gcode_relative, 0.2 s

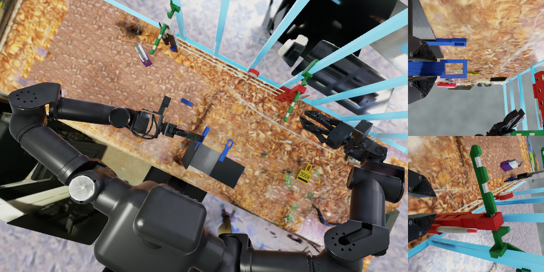R 552 -275 221, 17 80 -58, 96 -26 -8, 24. L 263 34 128, 23 -94 -27, 1 -28 96, 22. Camera 295 32 996, -1 -1 -100, 52 -86 0

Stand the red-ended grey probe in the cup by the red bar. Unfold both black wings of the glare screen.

T1 G91 G1 X-10.4 Y3.9 Z-3.7 A-1.1 B1.8 C-1.4 S24.3
T2 G91 G1 X0.0 Y0.0 Z0.0 A0.0 B0.0 C0.0 S15.5
